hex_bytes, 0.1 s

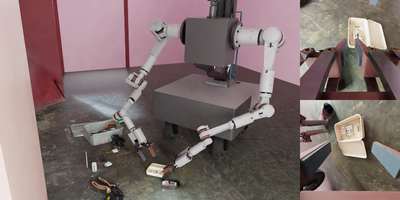R -1 879 1398, 51 79 -34, -67 61 42, 77. L 87 893 1302, -65 71 28, 31 -8 95, 17. Base. Camera 955, 0 34 94, 100 0 0

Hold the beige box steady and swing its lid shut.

7E98037F18A582583A0018027FC7FF800800800CA68008007FC
